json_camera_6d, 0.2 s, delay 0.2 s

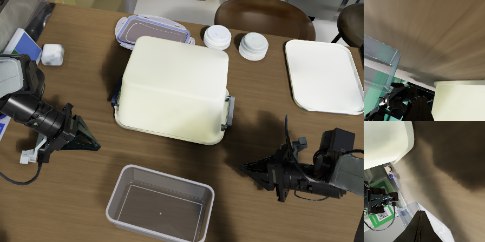R 141 103 754, -84 -9 54, 21 85 48, 0. L -190 53 736, 70 50 51, -16 -58 80, 0. Camera 719, 8 -57 -82
{"right": {"position": [0.141, 0.103, 0.754], "rotation": [0.498, -0.516, 0.697, 0.215, 0.852, 0.477], "gripper": 0.000}, "left": {"position": [-0.190, 0.053, 0.736], "rotation": [-0.696, 0.641, 0.324, -0.165, -0.582, 0.797], "gripper": 0.000}}

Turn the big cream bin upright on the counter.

{"right": {"position": [0.152, 0.027, 0.797], "rotation": [0.543, -0.505, 0.671, 0.071, 0.824, 0.563], "gripper": 0.000}, "left": {"position": [-0.181, -0.052, 0.764], "rotation": [-0.624, 0.290, 0.725, -0.053, -0.942, 0.332], "gripper": 0.000}}
